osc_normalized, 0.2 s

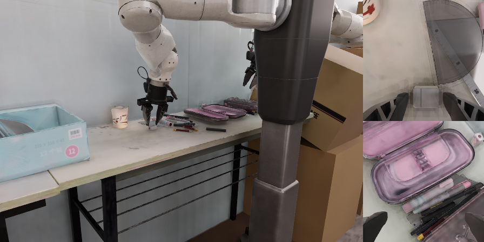R 281 -283 142, 28 37 -89, 80 -60 0, 82. L 393 211 31, 25 -3 -97, -14 -99 0, 36. Camera -405 869 315, 68 -69 -26, -71 -70 1

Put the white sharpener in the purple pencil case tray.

[0.000, 0.000, 0.000, 0.000, 0.000, 0.000, -1.00, -0.001, 0.000, -0.028, 0.000, 0.000, 0.000, 0.13]
